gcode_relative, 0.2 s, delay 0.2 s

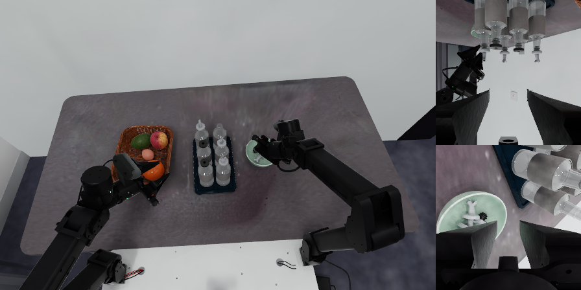R 342 -187 129, 46 43 -78, 33 73 60, 28. L 238 131 250, 57 -74 -34, 79 61 0, 50. Camera -93 -15 920, 51 -3 -86, -9 -100 -1

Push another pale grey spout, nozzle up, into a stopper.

T1 G91 G1 X7.6 Y-9.1 Z-6.4 A0.1 B5.4 C-6.0 S27.5
